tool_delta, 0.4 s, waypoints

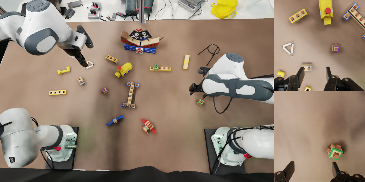R 358 847 246, -10 98 -19, 97 5 -25, 78. L -327 652 396, 0 100 0, 54 0 -84, 49. Camera 946, -4 95 32, 100 4 0

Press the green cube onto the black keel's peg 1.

R506565503504495541501 L500500500
